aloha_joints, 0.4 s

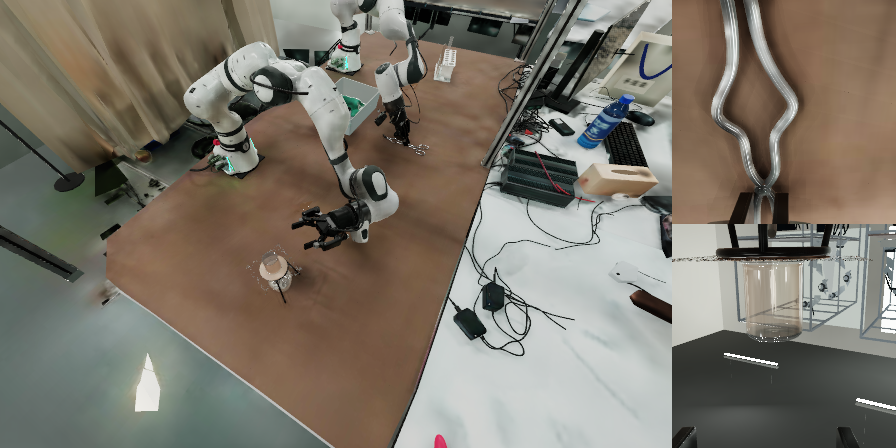R joints 9 60 -18 -78 -66 73 -47, 558 -838 219, -48 -87 15, 88 -48 0, 75. L joints -34 63 -21 -69 61 138 98, 611 -34 15, 48 0 -88, 2 100 1, 15. Camera 857 -1136 850, -30 50 -81, 87 50 -1
[-0.588, 1.100, -0.360, -1.197, 1.062, 2.409, 1.716, 0.17, 0.159, 1.049, -0.314, -1.356, -1.151, 1.272, -0.812, 0.84]

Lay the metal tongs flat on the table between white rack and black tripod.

[-0.596, 1.108, -0.355, -1.181, 1.087, 2.435, 1.715, 0.00, 0.159, 1.049, -0.314, -1.356, -1.151, 1.272, -0.812, 0.85]
